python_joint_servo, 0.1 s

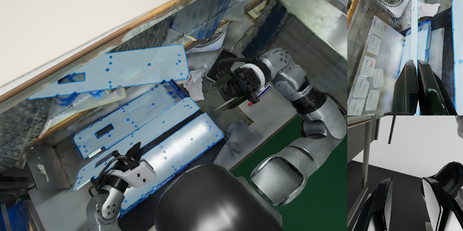R joints -1 -76 -34 -16 -94 -1 -74, 188 -136 368, 6 100 7, -96 8 -25, 31. L joints -29 66 -13 -51 -18 31 -36, 248 35 197, 46 -78 -43, -75 -8 -66, 2. Camera 118 19 718, 26 -20 -94, -62 -79 0
right.servo_j([-0.012, -1.334, -0.591, -0.276, -1.642, -0.014, -1.287])
right.gripper.move(0.031)
left.servo_j([-0.510, 1.150, -0.226, -0.884, -0.318, 0.533, -0.628])
left.gripper.move(0.002)

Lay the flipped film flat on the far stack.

left.servo_j([-0.655, 1.055, -0.494, -0.732, -0.106, 0.489, -0.587])
left.gripper.move(0.000)
